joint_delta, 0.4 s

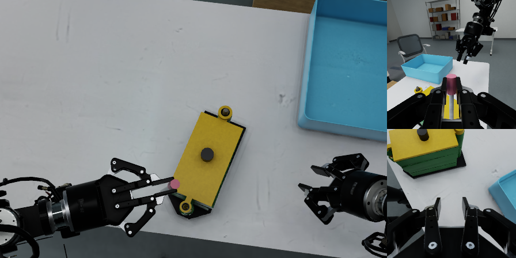R joints 110 -68 -41 115 83 -24 -17, 316 -211 198, 26 44 -86, 85 -53 -1, 40. L joints -51 65 -1 -128 -57 -20 2, 261 51 286, 36 -91 -17, -93 -36 -8, 17. Camera 174 -2 1019, 25 3 -97, 11 -99 0

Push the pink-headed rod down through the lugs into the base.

R500500500500500500500499 L535462512524527437504483
